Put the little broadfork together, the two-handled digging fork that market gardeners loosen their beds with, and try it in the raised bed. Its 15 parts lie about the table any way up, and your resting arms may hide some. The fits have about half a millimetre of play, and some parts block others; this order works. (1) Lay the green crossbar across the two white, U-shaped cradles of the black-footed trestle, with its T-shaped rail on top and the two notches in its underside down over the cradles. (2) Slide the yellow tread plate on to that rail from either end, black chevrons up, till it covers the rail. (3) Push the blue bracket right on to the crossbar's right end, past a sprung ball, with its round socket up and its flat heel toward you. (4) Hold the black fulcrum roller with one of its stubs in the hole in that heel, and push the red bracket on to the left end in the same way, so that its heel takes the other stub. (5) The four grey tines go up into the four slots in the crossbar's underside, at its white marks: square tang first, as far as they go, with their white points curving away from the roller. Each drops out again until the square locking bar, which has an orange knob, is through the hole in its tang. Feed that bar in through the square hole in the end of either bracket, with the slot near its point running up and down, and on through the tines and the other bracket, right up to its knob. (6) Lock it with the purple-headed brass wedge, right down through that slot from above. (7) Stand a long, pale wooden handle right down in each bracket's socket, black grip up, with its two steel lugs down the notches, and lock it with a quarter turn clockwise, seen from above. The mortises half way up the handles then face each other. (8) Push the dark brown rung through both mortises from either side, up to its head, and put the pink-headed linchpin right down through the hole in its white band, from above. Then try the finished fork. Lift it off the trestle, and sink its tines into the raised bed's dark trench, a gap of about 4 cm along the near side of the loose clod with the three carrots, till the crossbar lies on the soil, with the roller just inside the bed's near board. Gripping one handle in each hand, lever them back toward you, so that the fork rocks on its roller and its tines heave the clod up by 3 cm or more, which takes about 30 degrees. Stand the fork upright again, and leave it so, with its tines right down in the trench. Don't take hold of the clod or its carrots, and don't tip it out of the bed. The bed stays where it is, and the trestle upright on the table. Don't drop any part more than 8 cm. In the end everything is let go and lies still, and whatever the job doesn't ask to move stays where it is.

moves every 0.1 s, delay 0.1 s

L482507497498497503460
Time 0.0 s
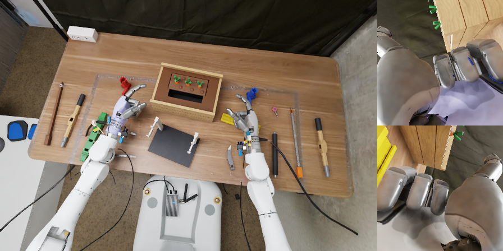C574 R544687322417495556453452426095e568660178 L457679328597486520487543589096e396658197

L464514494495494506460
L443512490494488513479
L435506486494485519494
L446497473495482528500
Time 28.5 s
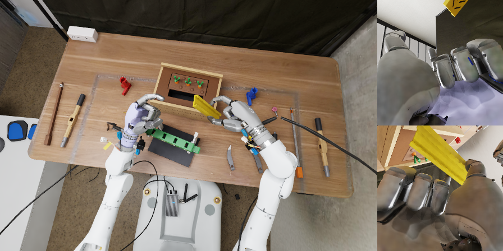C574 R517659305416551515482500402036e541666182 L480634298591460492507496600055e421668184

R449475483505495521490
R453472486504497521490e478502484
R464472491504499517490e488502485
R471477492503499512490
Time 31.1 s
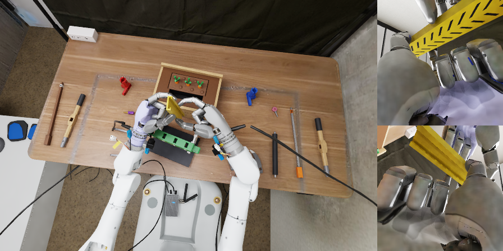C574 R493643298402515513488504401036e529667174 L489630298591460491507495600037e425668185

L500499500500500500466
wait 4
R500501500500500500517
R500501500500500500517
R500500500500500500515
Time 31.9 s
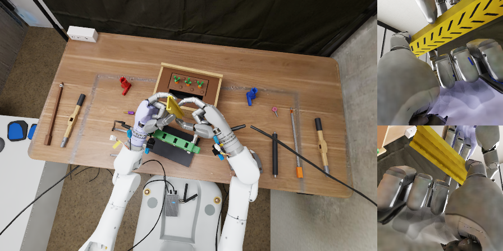C574 R493643298402515513488504401041e529667174 L489630298591460491508495600037e425668185

R500500500
hold
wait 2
R512498499
R523496498
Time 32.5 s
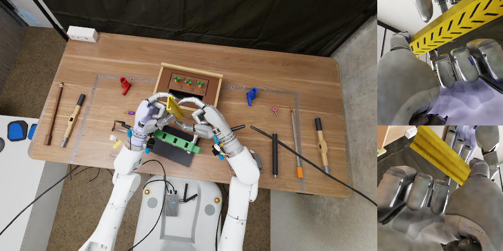C574 R493643298402515512488504401049e530667174 L489630298591460491508495600037e425668185

R531496499
R530495499e523502500
R504506505492493501500e521499511 L486502500506499514490
R477518512484486502500 L472503499512499528490
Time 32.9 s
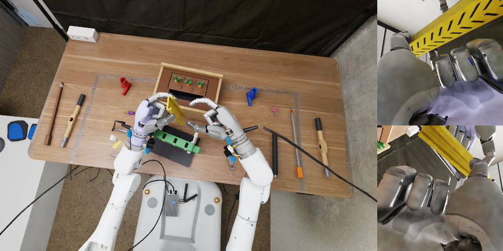C574 R502642297402514510490501401049e535667176 L489630298592463490508494600037e422667185

R459524517475479504500 L463507501514499535490
R457526520469477505500 L467513501513500537490
R464521521466477504500 L465522503510501538490
R469515519465478502500 L460526505508501538490
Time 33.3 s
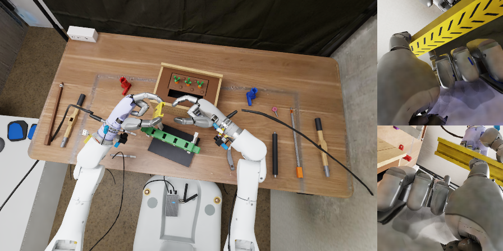C574 R488654303403505477519463409049e539663191 L477636298598512487515482597037e401663189

R479509516464481499500 L452527508506500539490
R484507512463483497500 L447528509505499539490
R493511507463488492500e519454552 L446528508504499539490
R498515503463491488500e517450547 L449530505504499539490
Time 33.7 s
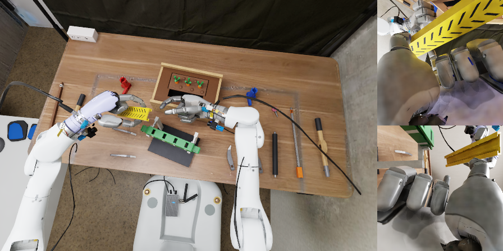C574 R479660307412486455539423449049e544649213 L458649300577563490525486596037e382651192

R500511501479495491500 L471539499504502536490
R499501502494498496500 L493548494504505533490
L507546490501506526490
L509537490500506519490
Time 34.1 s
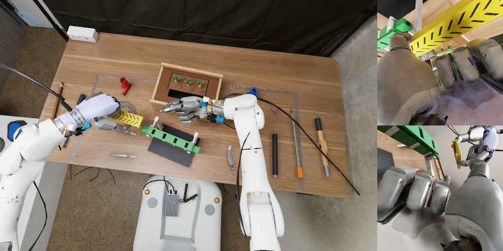C574 R479663307414482453534410473049e548638224 L448666300537593493532495594037e373641195

R502500501e510498500 L506519495500503509490
R502501501e510498500 L503506498
R502504501
hold
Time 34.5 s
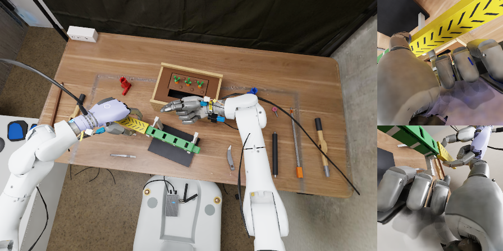C574 R479663307414482453534410473049e550637224 L450673298525596491536499593037e372640196

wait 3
L500499500
L501497500501501500490
L505498499
L507499498
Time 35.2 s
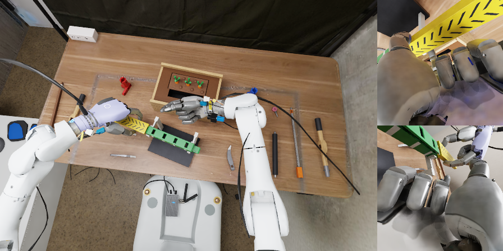C574 R479663307414482453533410473049e550637224 L450673298525596492537498593037e372640196

L508499497
L508500496
L506501497
L507500497
